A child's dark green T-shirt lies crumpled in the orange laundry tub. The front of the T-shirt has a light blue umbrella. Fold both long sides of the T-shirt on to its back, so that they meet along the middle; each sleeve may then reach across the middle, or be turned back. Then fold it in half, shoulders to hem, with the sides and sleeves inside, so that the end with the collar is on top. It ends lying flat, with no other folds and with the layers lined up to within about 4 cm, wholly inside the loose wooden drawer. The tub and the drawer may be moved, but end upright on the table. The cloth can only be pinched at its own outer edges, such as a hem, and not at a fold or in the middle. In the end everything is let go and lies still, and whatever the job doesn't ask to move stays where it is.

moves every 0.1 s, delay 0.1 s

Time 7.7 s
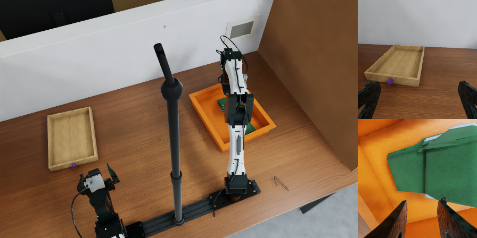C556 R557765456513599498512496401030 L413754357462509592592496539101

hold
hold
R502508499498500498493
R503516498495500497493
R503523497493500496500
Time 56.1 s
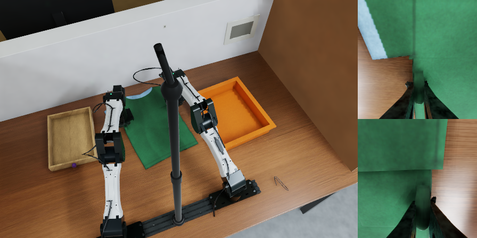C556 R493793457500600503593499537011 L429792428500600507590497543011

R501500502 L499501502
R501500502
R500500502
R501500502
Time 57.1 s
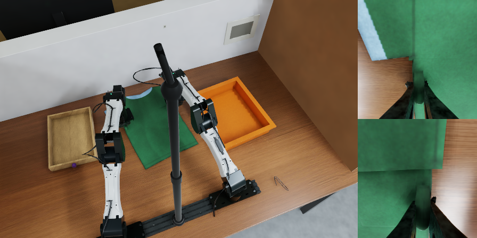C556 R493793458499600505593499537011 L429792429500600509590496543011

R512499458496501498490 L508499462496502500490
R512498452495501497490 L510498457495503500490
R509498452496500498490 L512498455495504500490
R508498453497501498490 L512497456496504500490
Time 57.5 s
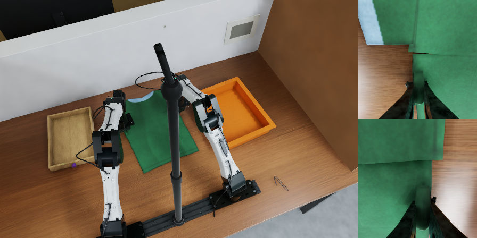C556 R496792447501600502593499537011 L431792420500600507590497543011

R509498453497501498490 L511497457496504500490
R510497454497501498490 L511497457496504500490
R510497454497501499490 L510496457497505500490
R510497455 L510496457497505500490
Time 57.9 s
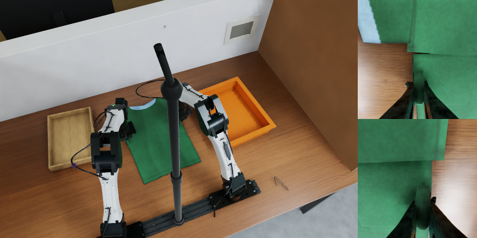C556 R499792434502600499593498536011 L434792408500600504591498541011

R510496455498502499490 L510496457497505500490
R510496454498502499490 L510495458497505500490
R501483466 L508495470501504494490
R494469478 L506495483505503487490
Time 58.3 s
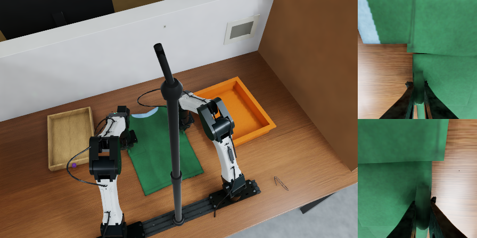C556 R502792421504600497593497536011 L436792396501600501593499538011

R484459487502501500490 L505495491507503482490
R474451495506501501490 L503495491507502479490
R464450498509500502490 L504495491507502478490
R462453496509501501490 L507495491507502477490
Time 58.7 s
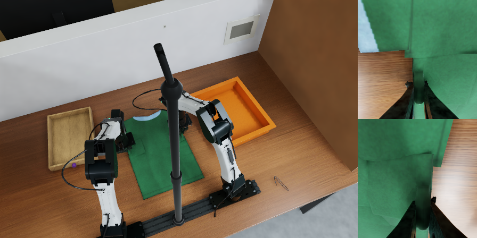C556 R499785414510599492593494536011 L437792395515599508592483536011

R461461493509501500490 L508495491507503477490
R460469491508502499490 L508495491508503477490
R463483490506503497490 L506495490506502482490
R468494491505503496490 L505495490503502488490
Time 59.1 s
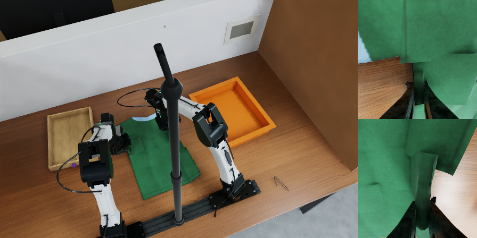C556 R487774411512599498592489538011 L438792395536592516586461534011

R474497493505503497490 L504495491502502493490
R483495496505503499490 L503496492502502496490
R486495498504503500490 L501496492502501497490
R487495498504502499490 L500496493
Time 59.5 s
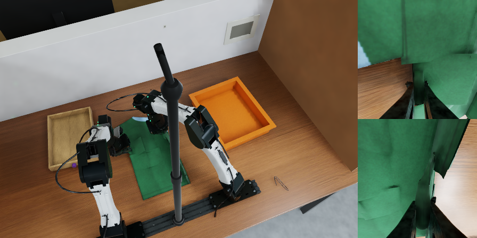C556 R479775408517599500592484536011 L439792395543589516583454532011

R486497497503501499490 L498496495
R487498496503501500490 L498496498
R488497497503501500490 L499496499
R489497497503501500490 L499496500
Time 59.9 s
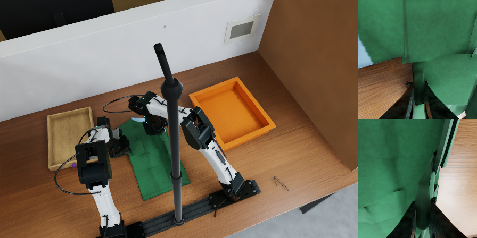C556 R476775408519598501592482535011 L439792393544588516582453532011

R489498497 L499497502
R489498496 L499497503
R492498496 L499497503
R494498497 L499497502
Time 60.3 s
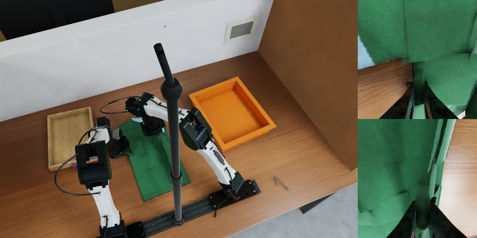C556 R473776407520598503592480535011 L439791392544588516582453532011

R496497497 L500498502
R496497497 L500498502
R496497497
R496497497
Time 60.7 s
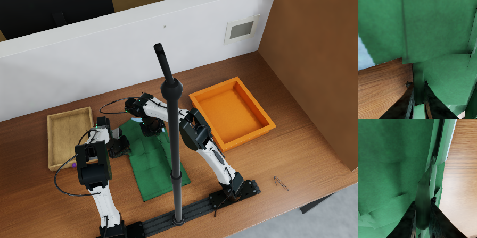C556 R473776407521598503592480534011 L439791393544588517582453531011

R496497498
R497497499
R498497500
R498497500
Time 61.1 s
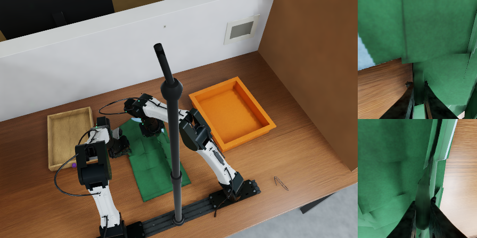C556 R473776407521598503592480534011 L439791393544588517582453531011

R498497500
R499497500
R499497500
R499497500
R499497500
R499497500
R499497500
R499497500
R499497500
R499497500500500500525
R499498500501500500525
R500499500501500500518
R503500500
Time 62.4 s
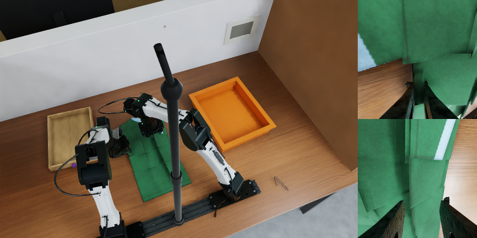C556 R472775406519598503592481534035 L439791393544588517582453531011

R503500500
R503500500
R506503502497500506495
R510505503495500513495
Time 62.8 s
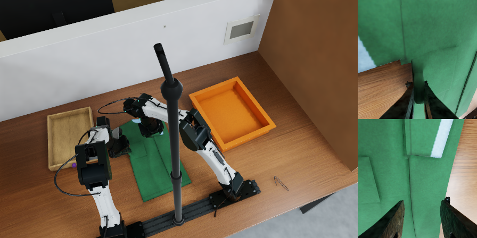C556 R471775406519598503592481534034 L439791393544588517582453531011

R513507502491499518491
R517509503489499520493
R516512500488497522490
R514515496486496523493
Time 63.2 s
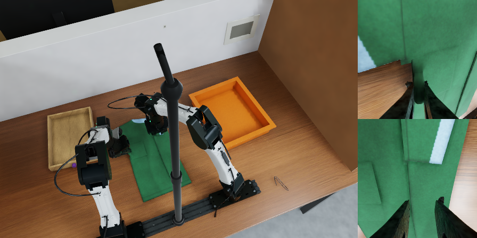C556 R475779409496600499595504532021 L439791393544588517582453531011

R512514495486495524490
R511513495486495524493
R509513494487495525493
R507512494487495526500
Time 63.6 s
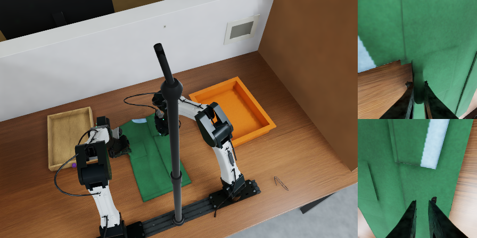C556 R479783410475596490591527530010 L439791393544588517582453531011

R504513493490495522500
R502514492492495517500
R499516492493495513500
R499520492494496511500
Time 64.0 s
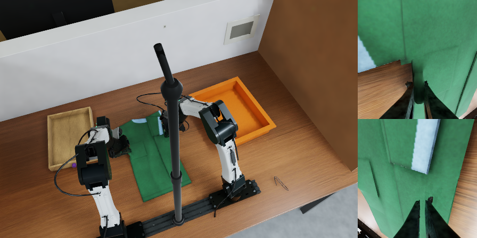C556 R481788411457588483584547529006 L439791393544588517582453531011

R501519493494497507500
R505519492493498503500
R505516493494498502500
R505515494495499501500
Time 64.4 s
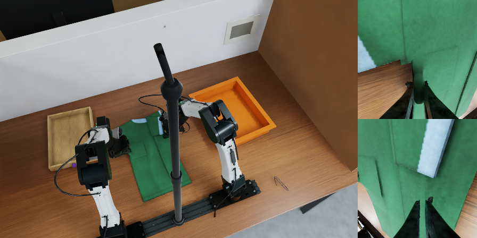C556 R479789410451585481579553530006 L439791393544588517582453531011

R505515494495499500500 L500497500497500507490
R505515494496499500500 L501494500494500514490
R504513495496499500500 L500491502493500519490
R503507497 L500490502493500522490
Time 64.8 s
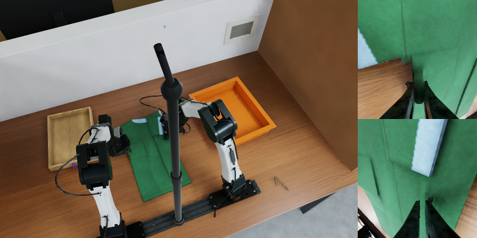C556 R480791409450584478579554529006 L439789393537592514586460533011

R501503499 L497491501493499524490
R501503499 L496492501492499525490
R501503499 L497491503493498524490
R501503499 L499491504493498523490
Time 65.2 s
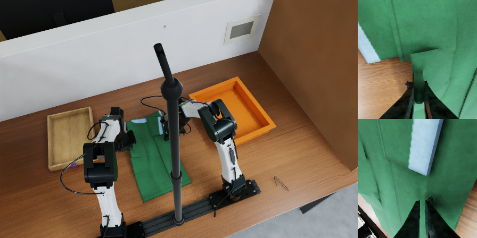C556 R480792409449583477578556529006 L441784393517598506592482533011

R501503499 L505491505494498518490
R501503500 L511491507495498513490
R501503500 L518493509495498510490
R501503500 L523495510495498509490
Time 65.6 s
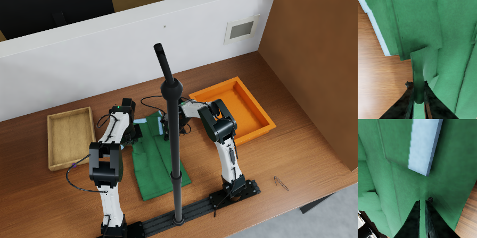C556 R480792409449583477578556528005 L445774396502600503594497534011

R501502500 L528500512495498509490
R501502501 L530504512494498509490
R502502501 L528511512494497509490
R502502501 L524516511495497508490
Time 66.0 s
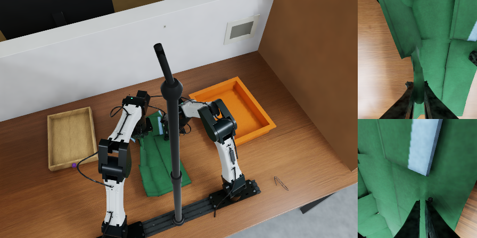C556 R480792409449583477578556528005 L455768400496600500594504533011

R501502501 L519519509496497508490
L511518505496498507490
L509519504496498506490
L508520504496499506490
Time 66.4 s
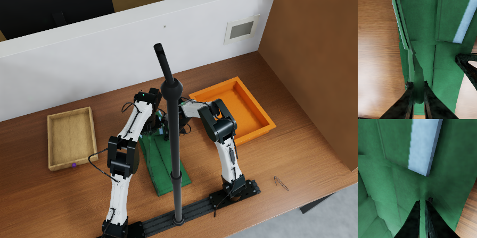C556 R480792409449583477578556528005 L462769403491600499593509535011

L508522503496499505490
L508523502495500505490
L508521501495500505490
L509521502495500504490
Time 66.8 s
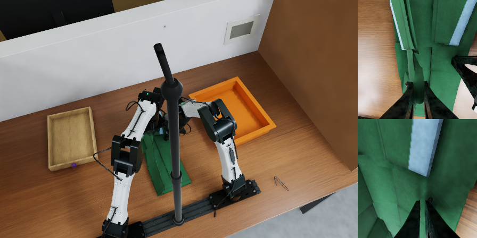C556 R480792409449583477578556528005 L464770404488599498593512536011

L510521501496500504490
L510521501496500503490
L509520500496501502490
L508520499496501502490
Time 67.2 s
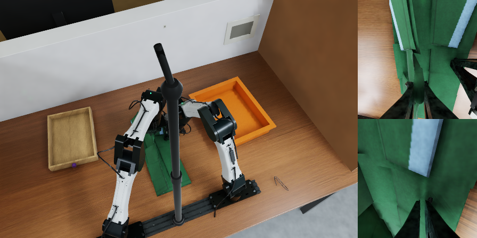C556 R480792409449583477578556528005 L465770405485599498592515536011

L507519499496501501490
L507519498496501501490
L507519498496501501490
L507519497496501501490
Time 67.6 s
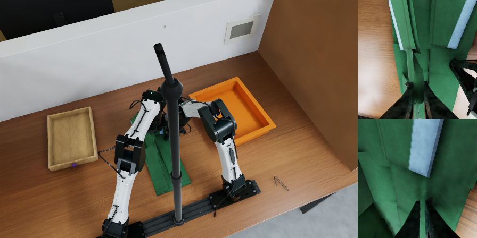C556 R480792409449583477578556528005 L466771406484599498592515536011

L506516497496501500490
L505510497497500499490
L505505498
L505502499
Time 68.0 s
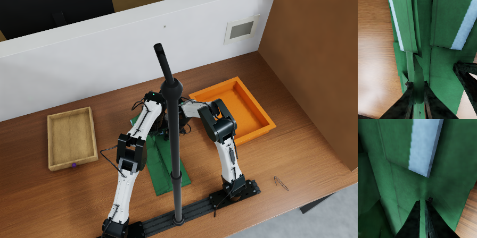C556 R480792409449583477578556528005 L466775405482598495592519535011

L505501499
L504501500
L504500500
L504500500
L503500500
L503500500
L503500500
L503500500
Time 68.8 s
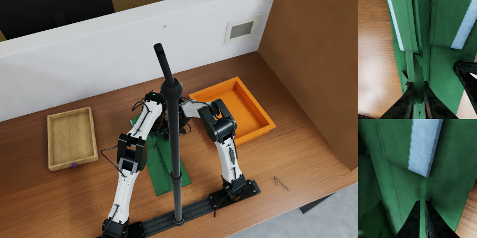C556 R480792409449583477578556528005 L466775405482598494592519535011

L503500500
L502500500
L502500500
hold
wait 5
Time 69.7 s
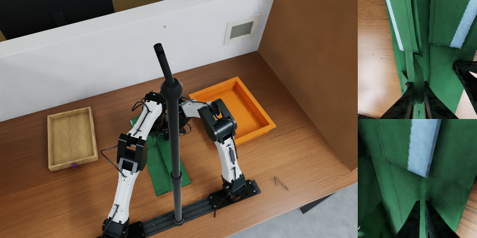C556 R481792409449583477578556528005 L467775404483598493592518535011

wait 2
L500499500500500501525
L500499500500500501525
L497499500500501502517
L485500502500499506500
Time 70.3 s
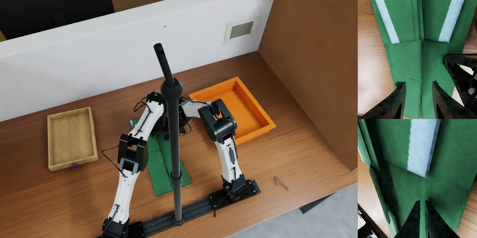C556 R481792409449583477578556528005 L472775404489599493593512534034

L481500503501499507500
L482500504501499507500
L478486504504499505500
L477472504508499503500
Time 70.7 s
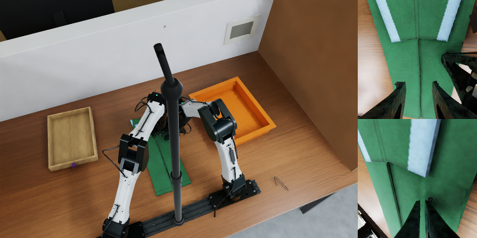C556 R481792409449583477578556528005 L471775404488599494593513534035

L481469503508500501500
R504488501 L473470501506502500500
R508474502 L464477502503503500500
R509463505 L455486502500503500500
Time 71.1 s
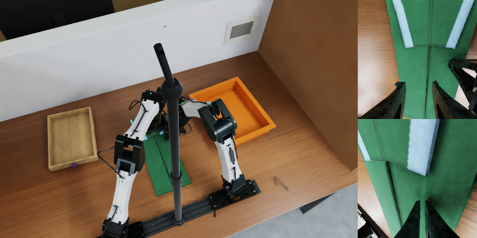C556 R481792408450583475579555527005 L465770406487599498592512536035

R506451511505499503500 L452491501499504500500
R502440518508499507500 L454492500500505499500
R498429522511499510500 L456491500501506499500
R494439519511499511500 L472487499501506499500
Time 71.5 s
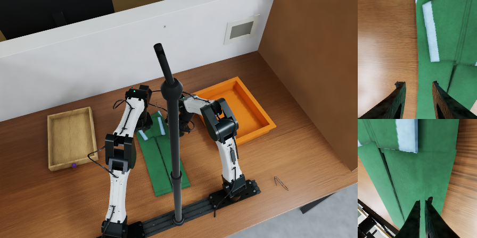C556 R488786407457585470584550523005 L449772408488599496592513537035

R491447518510501510500 L472486499502506498500
R491454516508504508500 L469487501504506497500
R491453518507507507500 L461488502504506497500
R492457516507507507500 L470487498503505497500
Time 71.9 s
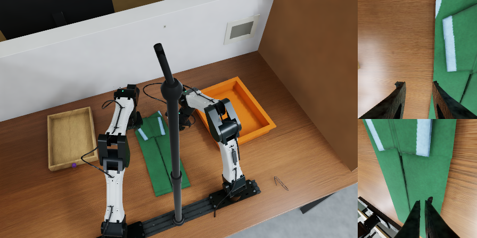C556 R488779411456586473583550523005 L438772410489599497593512534035

R489461518506510506500 L472488498503505497500
R487465519506513505500 L471488499504506496500
R485467522505516505500 L465489501504506496500
R486468518505513506500 L473488498503505497500
